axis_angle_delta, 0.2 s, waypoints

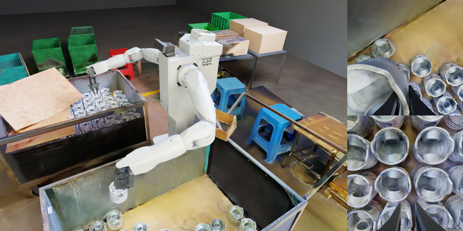R 579 -574 423, -4 30 -95, 100 7 -2, 17. L 568 526 400, -5 -25 -97, -91 40 -6, 12. Base. Camera 645 1367 1428, -32 -76 -56, -92 39 0

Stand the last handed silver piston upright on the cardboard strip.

right position: 2.9 4.6 1.1; rotation: 0.86 0.04 -0.51 2.0; gripper: 1.6
left position: 2.4 0.0 5.1; rotation: 0.00 -0.55 0.83 4.3; gripper: 0.0
base: 0.0 0.0 0.0
